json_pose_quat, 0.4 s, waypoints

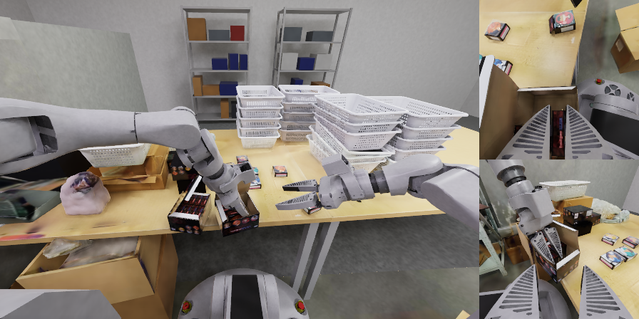R 229 -121 167, 35 79 -50, 92 -40 0, 83. L 267 4 70, 28 -34 -90, -93 -32 -17, 26. Base. Camera -239 24 581, 86 -1 -51, 0 -100 1
{"right": {"position": [0.229, -0.121, 0.167], "rotation": [0.274, -0.724, -0.476, -0.418], "gripper": 0.083}, "left": {"position": [0.267, 0.004, 0.070], "rotation": [0.053, 0.782, -0.580, 0.221], "gripper": 0.026}, "base": [0.000, 0.000, 0.000]}

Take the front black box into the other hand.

{"right": {"rotation": [0.273, -0.727, -0.476, -0.413], "gripper": 0.084}, "left": {"position": [0.267, 0.006, 0.068], "gripper": 0.017}, "base": [-0.001, 0.000, 0.000]}
